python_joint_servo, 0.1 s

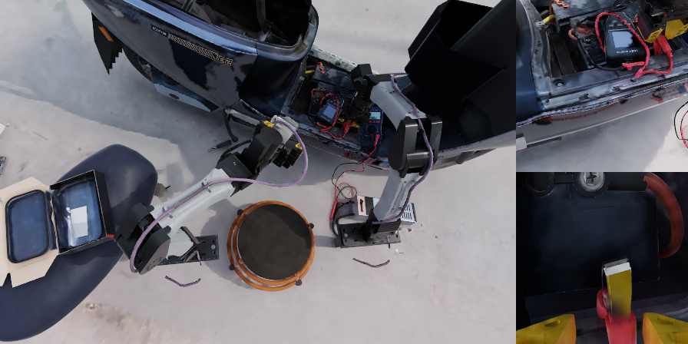R joints 2 119 94 -61 2 32, 409 -299 28, 6 -4 -100, -49 -87 0, 33. L joints -53 79 58 -8 -8 -4, 278 -16 200, 63 -61 -49, -69 -72 1, 90. Camera -84 137 953, 32 -8 -94, -9 -99 6
right.servo_j([0.041, 2.083, 1.638, -1.070, 0.037, 0.558])
right.gripper.move(0.033)
left.servo_j([-0.925, 1.382, 1.018, -0.148, -0.134, -0.077])
left.gripper.move(0.090)

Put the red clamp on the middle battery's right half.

right.servo_j([0.036, 2.078, 1.610, -1.068, 0.027, 0.542])
right.gripper.move(0.034)
